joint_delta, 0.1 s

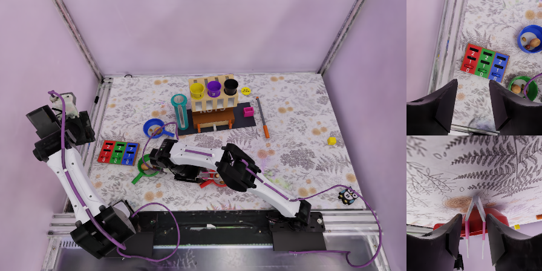R joints 68 147 125 -86 13 -7, 181 35 26, 9 -36 -93, 97 -19 17, 37. L joints 36 60 67 -51 19 18, 247 435 261, 75 14 -65, 19 -98 0, 46. Camera -180 15 967, 50 2 -86, 0 -100 -2

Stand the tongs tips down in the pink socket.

R500491496503500498497 L500500500500500500501
